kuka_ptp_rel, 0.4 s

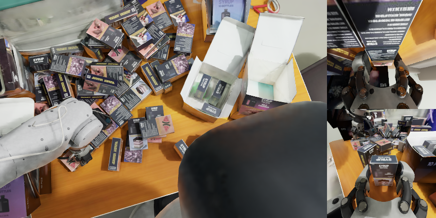R joints -55 -35 -21 -100 -43 27 -55, 225 -70 68, 64 77 0, 77 -64 0, 61. L joints -3 -48 39 -98 10 1 -67, 298 306 21, -18 29 -94, -86 -52 0, 56. Camera 165 76 1022, 20 -5 -98, -26 -97 0

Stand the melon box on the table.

R: PTP_REL {A1 -0.16, A2 0.40, A3 -0.17, A4 -0.39, A5 -0.18, A6 0.20, A7 -0.19}
R: GRIP(74.2)
L: PTP_REL {A1 -4.90, A2 7.16, A3 -1.68, A4 -10.60, A5 -0.77, A6 9.62, A7 -0.04}
L: GRIP(49.6)
